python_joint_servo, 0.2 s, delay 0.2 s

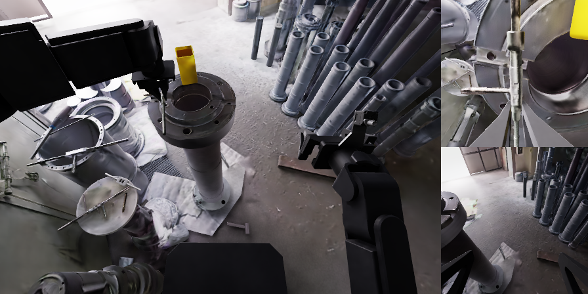R joints 14 4 -2 -124 -7 -2 41, 481 -220 400, 93 2 -37, 0 -100 -4, 99. L joints 69 -30 -85 80 88 59 -74, 621 191 373, -1 0 -100, 16 -99 0, 12. Torso joints 0. Base. Camera 217 23 784, 50 0 -86, 1 -100 0
right.servo_j([0.246, 0.074, -0.031, -2.159, -0.120, -0.028, 0.724])
right.gripper.move(0.099)
left.servo_j([1.211, -0.524, -1.485, 1.395, 1.528, 1.021, -1.295])
left.gripper.move(0.012)
torso.move(0.000)
base.move(0.000, 0.000, 0.000)

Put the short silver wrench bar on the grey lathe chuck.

left.servo_j([1.205, -0.520, -1.515, 1.374, 1.592, 1.011, -1.228])
left.gripper.move(0.000)
base.move(0.000, 0.000, -0.001)
